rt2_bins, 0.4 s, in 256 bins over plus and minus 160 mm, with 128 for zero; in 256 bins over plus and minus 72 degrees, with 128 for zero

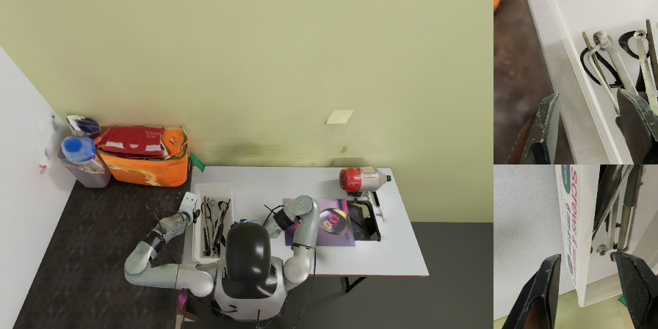R 207 43 136, 32 40 -86, -6 91 40, 40. L 278 224 149, 65 -13 -75, -29 -95 -9, 41. Camera -152 21 1124, 56 -1 -83, 0 -100 1

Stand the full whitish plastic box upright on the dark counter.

0 130 131 123 128 128 128 132 132 126 122 128 127 128 132
